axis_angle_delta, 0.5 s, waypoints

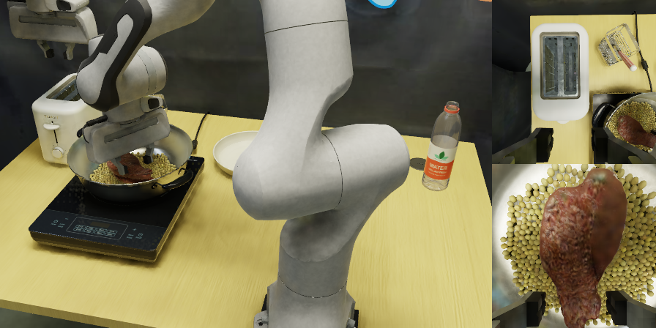R 287 51 106, -17 -19 -97, 87 -50 -6, 54. L 424 278 293, 0 0 -100, -2 -100 0, 35. Camera -612 -403 745, 82 18 -55, 22 -98 0

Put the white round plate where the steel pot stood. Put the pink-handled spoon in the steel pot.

right position: 1.0 -2.7 5.8; rotation: 0.18 -0.12 -0.98 20.4; gripper: 5.0
left position: 0.0 0.0 0.0; gripper: 3.6
